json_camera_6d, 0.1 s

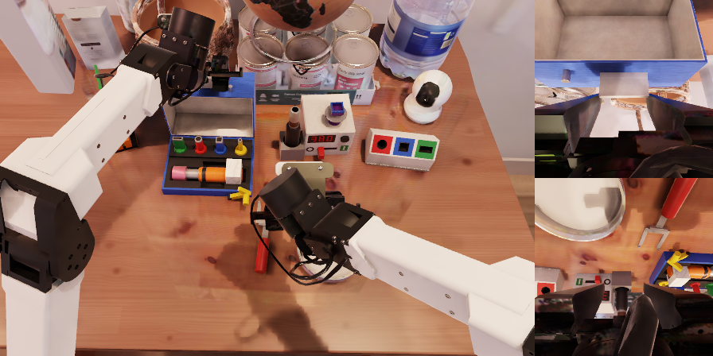R 55 43 741, -4 -18 98, -100 4 -3, 48. L -126 -194 794, 0 -26 97, -100 -3 0, 50. Camera 778, 1 -49 -87
{"right": {"position": [0.055, 0.043, 0.741], "rotation": [0.031, 0.982, 0.185, -0.999, 0.037, -0.031], "gripper": 0.048}, "left": {"position": [-0.126, -0.194, 0.794], "rotation": [-0.030, 0.966, 0.256, -1.000, -0.030, -0.004], "gripper": 0.050}}

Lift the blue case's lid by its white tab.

{"right": {"position": [0.055, 0.043, 0.741], "rotation": [0.031, 0.982, 0.185, -0.999, 0.038, -0.031], "gripper": 0.048}, "left": {"position": [-0.125, -0.202, 0.813], "rotation": [-0.036, 0.982, 0.185, -0.999, -0.037, 0.002], "gripper": 0.048}}
